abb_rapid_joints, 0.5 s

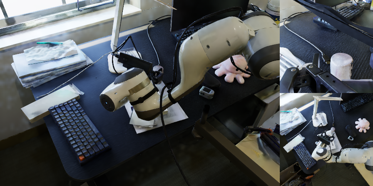R joints 56 69 -7 -60 -57 80 -44, 579 330 120, 41 -89 -22, -91 -41 -3, 82. Camera -81 880 791, 58 -42 -70, -59 -81 0
MoveAbsJ [55.6,68.6,-6.7,-59.6,-56.8,80.3,-43.9], vmax, fine, tool0;
g_MoveTo 82.0;

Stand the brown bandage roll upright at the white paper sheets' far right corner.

MoveAbsJ [55.8,67.5,-6.5,-61.0,-55.9,79.9,-44.8], vmax, fine, tool0;
g_MoveTo 81.9;
